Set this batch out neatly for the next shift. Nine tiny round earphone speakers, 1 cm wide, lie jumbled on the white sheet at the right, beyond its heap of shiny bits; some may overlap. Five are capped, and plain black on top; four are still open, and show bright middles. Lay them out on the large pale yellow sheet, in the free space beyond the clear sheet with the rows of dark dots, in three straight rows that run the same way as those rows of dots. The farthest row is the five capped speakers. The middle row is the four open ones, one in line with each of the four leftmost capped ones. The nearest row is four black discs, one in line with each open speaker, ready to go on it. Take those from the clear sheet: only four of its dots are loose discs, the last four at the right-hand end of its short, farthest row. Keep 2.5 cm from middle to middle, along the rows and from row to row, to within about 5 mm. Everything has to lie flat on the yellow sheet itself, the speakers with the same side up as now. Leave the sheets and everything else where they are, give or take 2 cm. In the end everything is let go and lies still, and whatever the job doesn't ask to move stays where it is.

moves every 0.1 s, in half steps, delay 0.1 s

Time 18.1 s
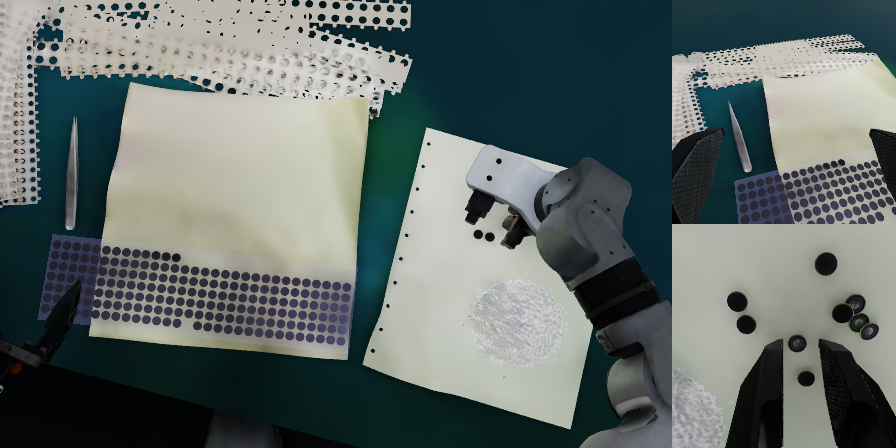C580 R551713291484598508550501587019e567657246 L434677273538530587592494461082e441681203

R500508494
R498508496
R498506496
R498506496
R500504496
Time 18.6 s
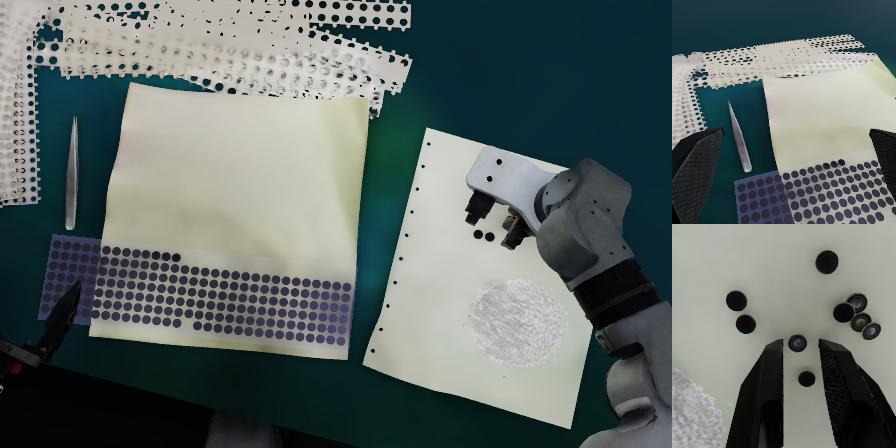C580 R551713291484598508550502587018e567658246 L434677273538530587592494461082e441681203

R500504496
R498504496
R500504496
R500504496
R500504496
R500504498
R500502498
R500502496
R500504498
R498502498500500500488
R500504496500500500488
R498504494498500500494
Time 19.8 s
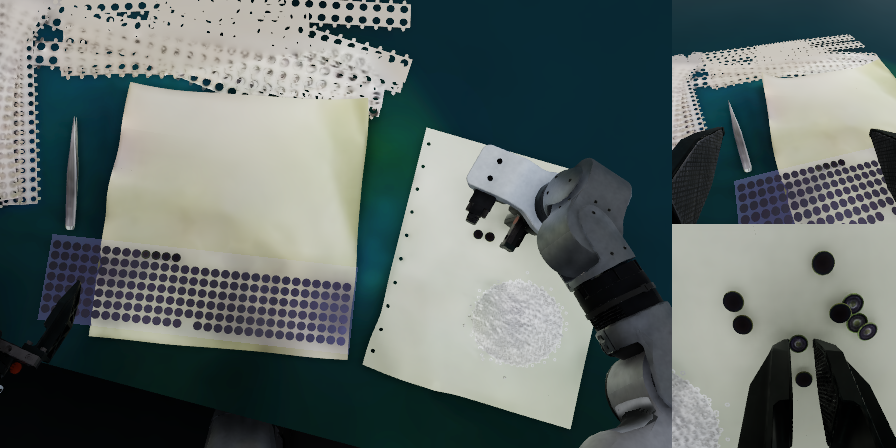C580 R551713291484598509550501587010e567658246 L434677273538530587592494461082e441681203

R498504494
R498504494
R498502494
R498496496
R498488496
R498478496
